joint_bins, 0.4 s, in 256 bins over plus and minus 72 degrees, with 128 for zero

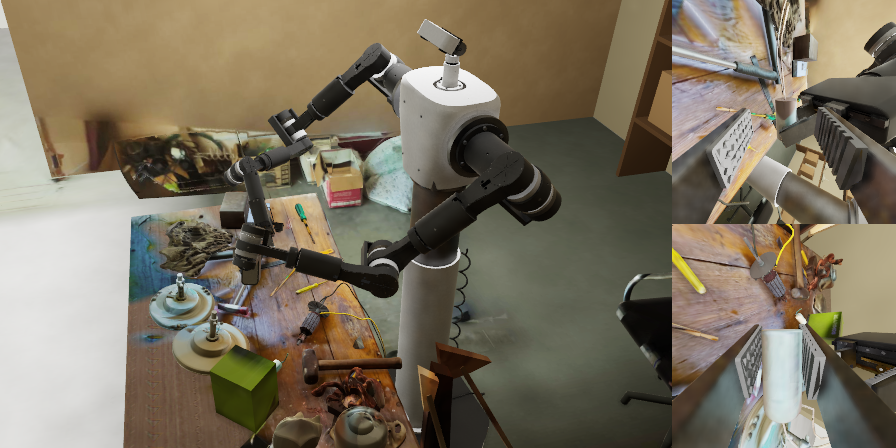R joints -46 74 45 -77 84 68 -133, 532 -15 167, 0 81 -58, 26 56 79, 26. L joints -135 -104 108 -60 -61 94 -14, 584 22 199, -27 -81 -53, -21 -49 85, 48. Camera 871 1473 1297, -28 -78 -56, -94 34 0

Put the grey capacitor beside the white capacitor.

128 128 128 128 128 128 128 0 130 126 138 132 125 117 128 154
